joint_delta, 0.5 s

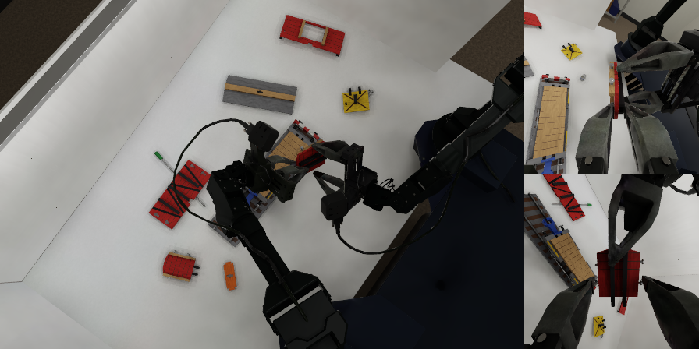R joints 78 -6 38 -68 68 50, 229 -20 272, 87 0 -49, 44 -44 78, 69. L joints -21 9 17 -54 87 79, 251 19 272, -48 -68 -55, -83 15 54, 12. Camera 177 251 1280, 13 -17 -98, -80 -60 0

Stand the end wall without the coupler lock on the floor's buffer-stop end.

R542480493522539487501 L500500500500500500488
